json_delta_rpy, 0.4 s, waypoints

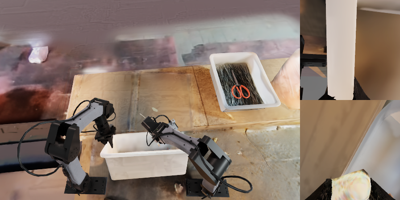R 286 -84 18, 37 -11 -92, -81 -52 -26, 44. L 185 190 78, -65 -22 -73, 26 -96 5, 12. Camera 17 -42 922, 47 3 -88, 2 -100 -2

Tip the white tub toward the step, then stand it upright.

{"right": {"position": {"x": 30.6, "y": 2.6, "z": 41.6}, "rotation": {"roll": -0.3, "pitch": -2.3, "yaw": 2.2}, "grip": 0.32}, "left": {"position": {"x": 7.9, "y": -4.2, "z": -3.6}, "rotation": {"roll": -1.7, "pitch": -2.1, "yaw": 0.0}, "grip": 0.00}}
